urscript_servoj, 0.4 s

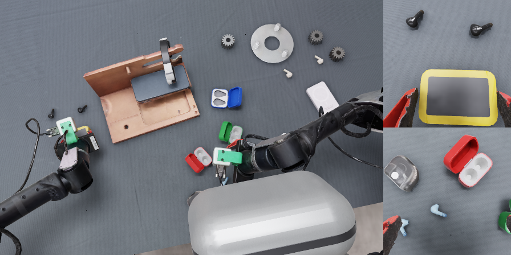R joints 17 147 -36 -39 -76 40, 265 -36 102, 10 44 -89, 95 -32 -6, 98. L joints -8 120 -58 73 71 -87, 451 361 35, 62 13 -77, 15 -99 -5, 70. Camera 165 84 1024, 24 -5 -97, -21 -98 0
servoj([0.2897, 2.5569, -0.6363, -0.6798, -1.3234, 0.6915]) # right
rq_move(2) # right
servoj([-0.1368, 2.0991, -1.0186, 1.2816, 1.2329, -1.5250]) # left
rq_move(75) # left

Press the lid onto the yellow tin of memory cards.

rq_move(0) # right
servoj([-0.1668, 2.0912, -1.0559, 1.1799, 1.1677, -1.4954]) # left
rq_move(181) # left
